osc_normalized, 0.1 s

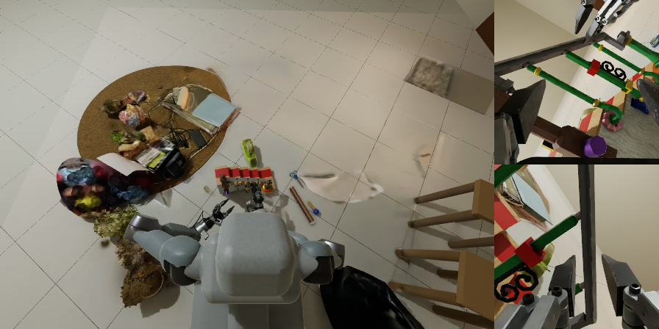R 416 -38 272, 98 19 0, 10 -50 86, 25. L 305 105 242, 67 -74 9, -32 -39 -86, 80. Camera 27 25 1453, 41 -1 -91, 0 -100 2

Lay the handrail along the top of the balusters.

[-0.016, 0.003, -0.007, 0.003, 0.005, 0.001, 0.50, 0.000, 0.000, 0.000, 0.000, 0.000, 0.000, -0.59]
